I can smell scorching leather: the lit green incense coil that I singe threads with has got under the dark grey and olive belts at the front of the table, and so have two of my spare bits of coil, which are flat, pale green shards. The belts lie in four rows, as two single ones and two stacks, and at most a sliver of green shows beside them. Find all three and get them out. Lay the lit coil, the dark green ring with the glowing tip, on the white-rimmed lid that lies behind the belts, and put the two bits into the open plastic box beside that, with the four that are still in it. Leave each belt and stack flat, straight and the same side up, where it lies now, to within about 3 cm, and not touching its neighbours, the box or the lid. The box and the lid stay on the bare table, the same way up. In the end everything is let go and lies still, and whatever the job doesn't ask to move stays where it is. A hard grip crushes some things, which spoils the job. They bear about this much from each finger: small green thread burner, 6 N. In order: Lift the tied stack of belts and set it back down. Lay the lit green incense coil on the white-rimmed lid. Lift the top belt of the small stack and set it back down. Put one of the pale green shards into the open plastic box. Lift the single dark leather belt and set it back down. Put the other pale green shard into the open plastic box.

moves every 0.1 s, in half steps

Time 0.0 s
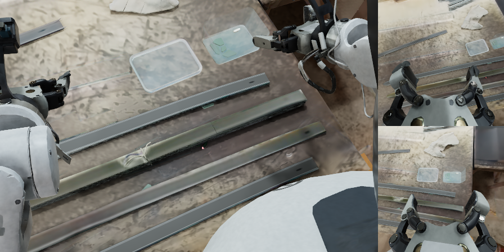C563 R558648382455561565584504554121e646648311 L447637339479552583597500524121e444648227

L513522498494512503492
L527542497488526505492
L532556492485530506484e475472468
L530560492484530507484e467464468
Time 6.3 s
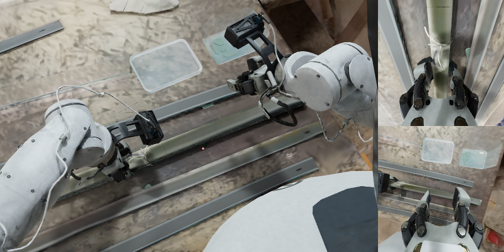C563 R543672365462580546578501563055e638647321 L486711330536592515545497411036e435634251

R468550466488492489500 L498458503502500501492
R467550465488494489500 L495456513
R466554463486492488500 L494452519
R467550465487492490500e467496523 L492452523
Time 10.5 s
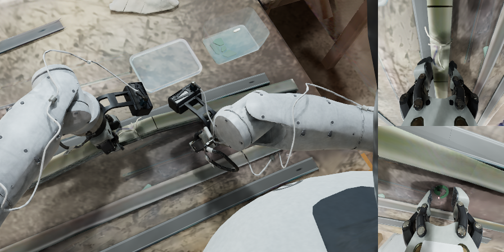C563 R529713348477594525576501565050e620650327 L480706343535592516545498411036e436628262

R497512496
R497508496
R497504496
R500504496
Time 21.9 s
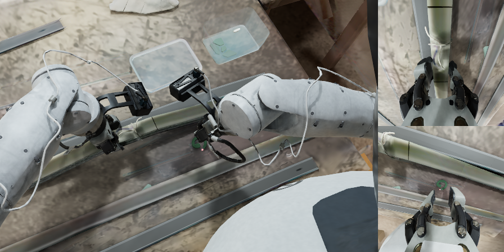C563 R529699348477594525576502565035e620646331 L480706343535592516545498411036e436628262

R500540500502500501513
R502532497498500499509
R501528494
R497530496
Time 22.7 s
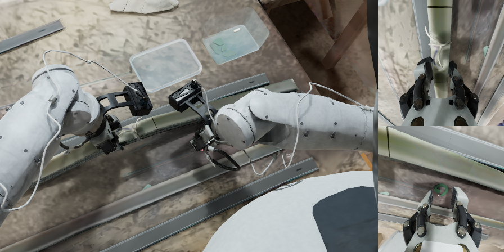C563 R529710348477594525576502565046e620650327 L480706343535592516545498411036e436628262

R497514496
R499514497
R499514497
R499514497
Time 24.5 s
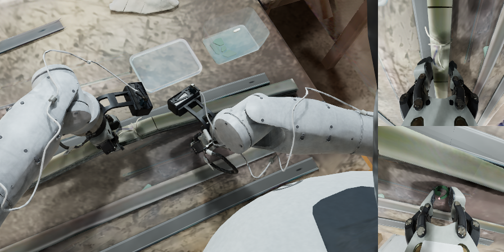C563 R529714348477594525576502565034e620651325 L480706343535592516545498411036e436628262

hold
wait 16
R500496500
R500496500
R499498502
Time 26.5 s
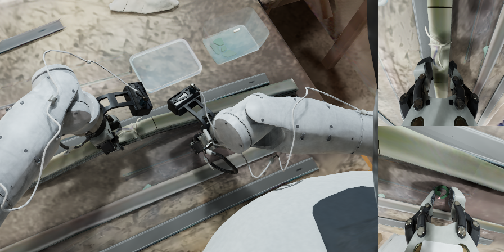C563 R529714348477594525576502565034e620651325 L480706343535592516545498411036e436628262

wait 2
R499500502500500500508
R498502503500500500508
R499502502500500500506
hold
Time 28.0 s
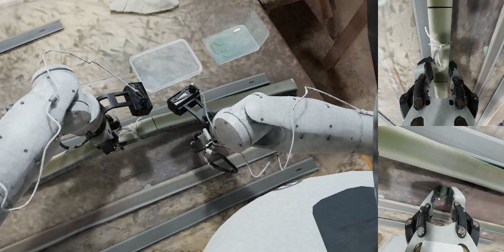C563 R529714348477594525576502565033e620651326 L480706343535592516545498411036e436628262

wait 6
R500470500
R500440500
R497424505
R499424506
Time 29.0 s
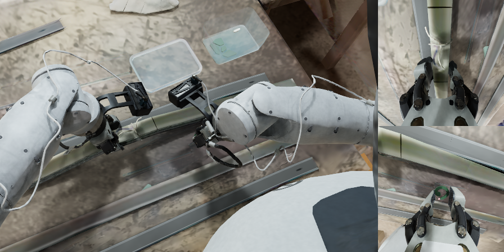C563 R529703347477594523576502565033e620648329 L480706343535592516545498411036e436628262

R499452506
R499482506
hold
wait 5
R491488525
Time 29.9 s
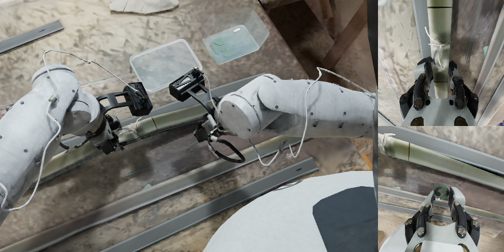C563 R529699348477594525576502565033e620646331 L480706343535592516545498411036e436628262

R481474547502500501500
R471476564 L507490488
R467490567503500504500 L513478477
R468496569 L516472472
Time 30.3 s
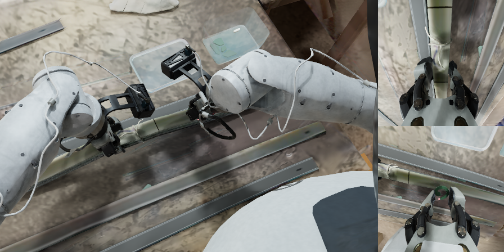C563 R524696359476594526575501566033e615644333 L481704341535592516546498411036e435627260

R481498542e483480518 L510482483e487482490
R479496541e482476520 L514494476e486486488
R477500558502500501500 L519498465
R470498570 L525500455
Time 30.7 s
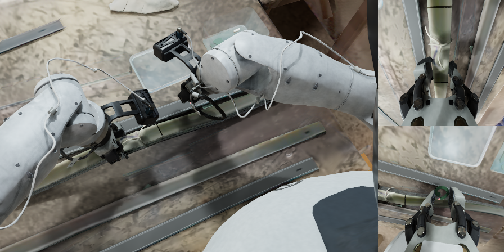C563 R519696371475593526575502566033e609640337 L483701335535592517546499411036e432624256

R479498541 L519502467
R479496541501500503500 L520506468
R472498555e467480514 L520510463
R468496569503502502500e457474515 L525512455
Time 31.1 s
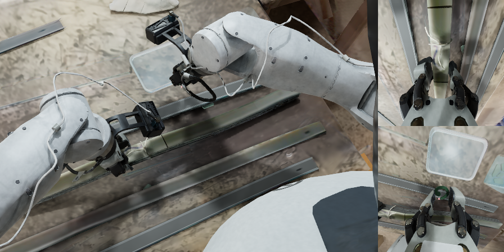C563 R515696380474593526575503566033e604638338 L485702330534592517546500411036e430624253

R481496542 L519508470
R481504538 L512520486
R475510548 L504530497
R476506551501502503500 L505532496
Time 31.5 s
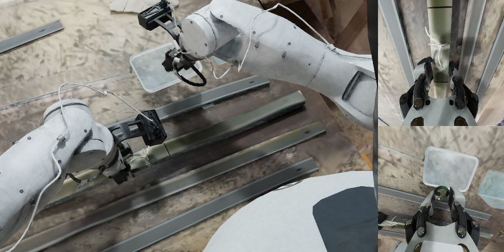C563 R511697390474592528575501566033e597636340 L487705327535592517546500411036e430626251

R479502541 L506526497
R487502523 L506516497
R489508515 L504514500
R489514515 L502516505
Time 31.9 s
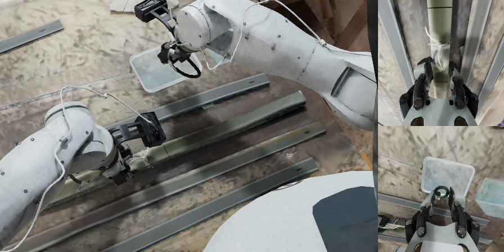C563 R508698397473592529576501565033e591634339 L486709328535592517546499411036e431627252

R490514513 L501516507
R491510511 L502512505
R491508509 L503510504
R492506507 L503510504
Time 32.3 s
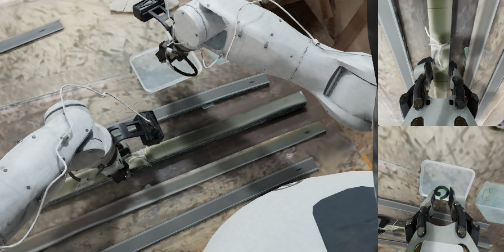C563 R507701399474592529576501565033e588634339 L486711330535592517546499411036e432628253

R492506507 L503510504
R493506508501500503500 L503510504
R494506506 L503508504
R495504502 L503506502
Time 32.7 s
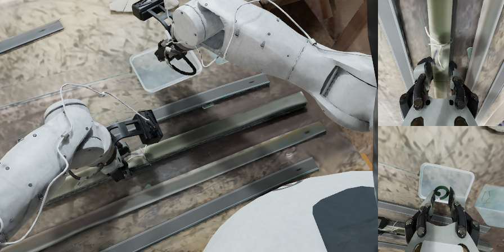C563 R506702401473592530576501565033e587634339 L485712331535592517545499411036e433628254

R495502497 L503504499
R495500497 L504502497
L504502497
R497500498 L504502497
R497500498 L504502497
L504502497
L504502497
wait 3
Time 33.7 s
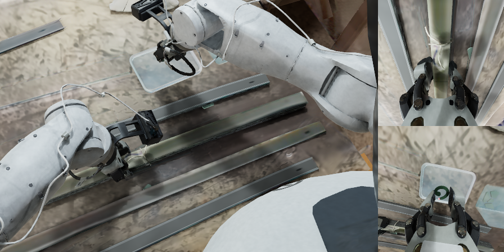C563 R506702400473592529576502565033e586634338 L485712331535592516546499411036e433628254

L503500499501502498522
L503500499500502500522
L498500499499500502516
hold
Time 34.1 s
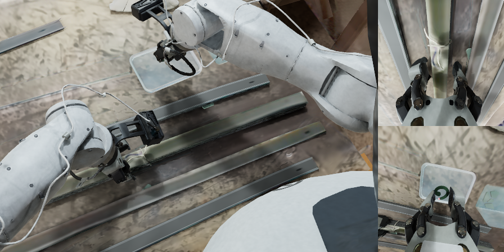C563 R506702400473592529576502565033e586634338 L486712331536592516545498411057e433628254

hold
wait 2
L494472499
L491444495
L478434486
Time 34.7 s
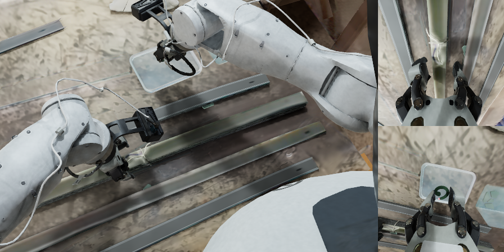C563 R506702400473592529576502565033e586634338 L485705329536592516545498411058e431625252

L468442471
L464452466
L462472458
L458488449
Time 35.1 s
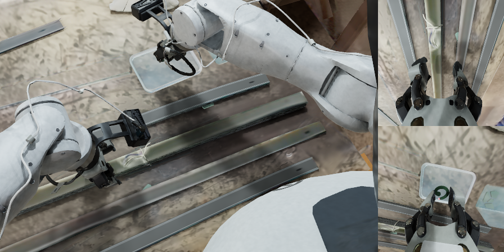C563 R506702400473592529576502565033e586634338 L479697323536592516545499411058e426620245

L455498441
L458500440
L456502439
L456502439498498499500
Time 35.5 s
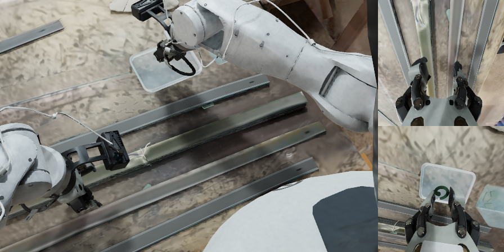C563 R506702400473592529576502565033e586634338 L470697311536592517545499410058e423614232

R505512503 L458506440
R509520505 L461510446
R511522504 L466512454
R508518502 L474510460
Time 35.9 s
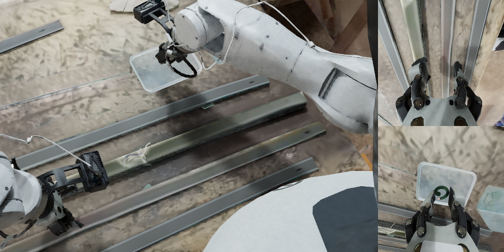C563 R507705401472591529576502565033e586635338 L462699300536592517545499411058e422608222

R506510501 L485506473
R503512502 L491512483
R503514502 L492518486
R503514499 L490520485500498500500
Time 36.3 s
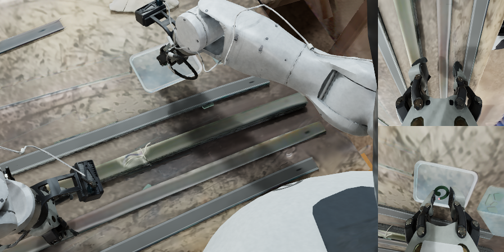C563 R508708402472592529576502565033e586635337 L460701297536592517545499411058e422607220

R500512500 L492516486
R500510500 L493512487
R503510499 L492512489
R503508499 L491512491
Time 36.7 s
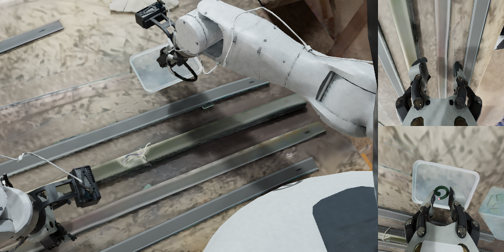C563 R508709402472591529576502565033e585636337 L459703296536592517545499411058e422607219

R502508501 L493512492
R500508500 L493510492
R500506500 L497506494
L497504496
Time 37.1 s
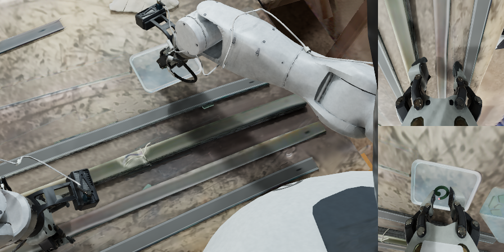C563 R508711402472592529576502565033e585636337 L458704295536592517545499411058e422607218

L497502496
L497502496
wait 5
R500500500500500500518 L500510500
R500498500500500500518 L500520500
